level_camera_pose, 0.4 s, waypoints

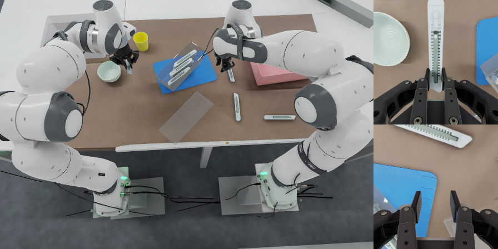R 151 925 669, -9 99 -4, 45 0 -89, 41. L -297 903 664, 0 100 -1, 99 0 14, 22. Camera 1026, -2 93 37, 100 2 0
R538731417491599496545500411041 L426726416500600499599500514022

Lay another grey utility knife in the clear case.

R570731392479598497526503403041 L449725414499600500595501470000
